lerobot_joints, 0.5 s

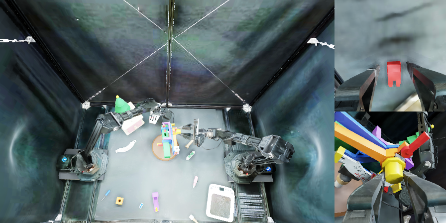R joints -38 -9 52 -49 -45 -11, 157 -70 227, 8 98 -16, 72 5 69, 25. L joints 40 39 -13 -1 63 54, 323 84 13, -1 -2 -100, -97 24 0, 41. Camera -217 19 1256, 44 -1 -90, 1 -100 2
{"right_j1.pos": -37.5, "right_j2.pos": -9.4, "right_j3.pos": 52.5, "right_j4.pos": -48.6, "right_j5.pos": -44.8, "right_j6.pos": -11.1, "right_grip.pos": 40, "left_j1.pos": 40.1, "left_j2.pos": 38.9, "left_j3.pos": -13.2, "left_j4.pos": -1.1, "left_j5.pos": 63.1, "left_j6.pos": 53.5, "left_grip.pos": 64}

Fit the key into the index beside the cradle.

{"right_j1.pos": -37.5, "right_j2.pos": -9.4, "right_j3.pos": 52.5, "right_j4.pos": -48.6, "right_j5.pos": -44.8, "right_j6.pos": -11.1, "right_grip.pos": 0, "left_j1.pos": 40.1, "left_j2.pos": 38.9, "left_j3.pos": -13.2, "left_j4.pos": -1.1, "left_j5.pos": 63.0, "left_j6.pos": 53.1, "left_grip.pos": 49}
